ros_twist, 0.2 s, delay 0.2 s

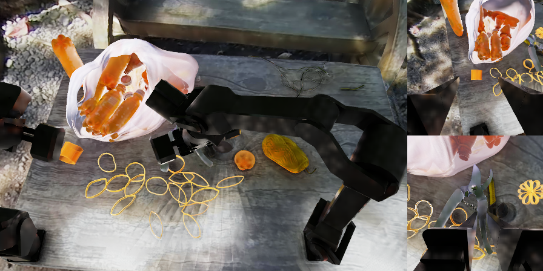R 222 -40 60, 32 11 -94, 37 -93 2, 14. L 189 266 160, 50 -16 -85, -30 -96 1, 73. Camera -137 -64 718, 50 0 -87, 0 -100 0

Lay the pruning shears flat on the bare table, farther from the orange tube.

right_twist: {linear: {x: -0.003, y: 0.001, z: -0.005}, angular: {x: 0.00, y: 0.02, z: 0.00}}
right_gripper: {position: 0.007}
left_twist: {linear: {x: 0.000, y: 0.000, z: 0.000}, angular: {x: 0.00, y: 0.00, z: 0.00}}
left_gripper: {position: 0.072}
